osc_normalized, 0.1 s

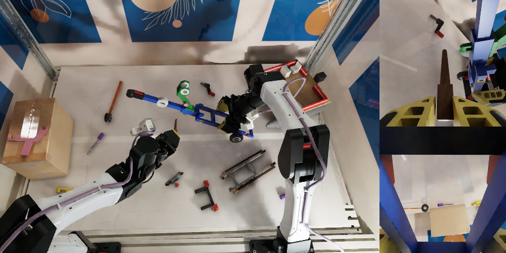R 412 -125 125, -8 70 -71, -99 1 12, 64. L 337 33 161, 79 -48 -39, 4 -60 80, 13. Camera -37 -10 905, 48 -1 -88, -2 -100 0

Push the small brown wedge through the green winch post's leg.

[0.000, 0.000, 0.000, 0.000, 0.000, 0.000, 0.51, -0.005, -0.027, 0.008, -0.026, -0.003, 0.005, 1.00]
